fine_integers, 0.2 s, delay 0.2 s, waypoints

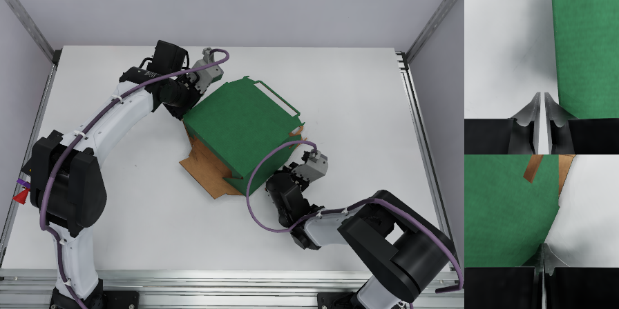R 332 -132 19, 87 -6 -48, -30 -85 -43, 0. L 478 117 97, 41 -34 -85, -77 -62 -12, 0. Camera 1 -7 860, 42 0 -91, 1 -100 0
33156,-13178,1862,-24210,7249,-14543,0,47839,11737,9721,25920,-12987,8132,0

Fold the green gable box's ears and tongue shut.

35009,-12950,2270,-23710,6937,-15066,0,48383,12889,11234,26323,-12291,8866,0
